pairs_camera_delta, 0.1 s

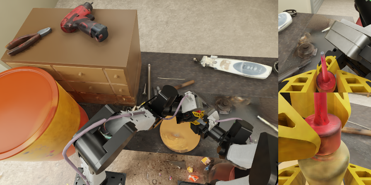R 252 112 697, -57 -50 65, 79 -54 28, 41. L 245 78 646, 97 11 24, 2 88 -48, 23. Camera 811, -7 -44 -89

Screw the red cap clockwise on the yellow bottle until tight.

R: position x=+0 y=-9 z=-7 rotation rx=+3.1 ry=-2.1 rz=-6.5 grip=-10 | L: position x=+0 y=+0 z=-2 rotation rx=+0.9 ry=+3.7 rz=+5.3 grip=-6
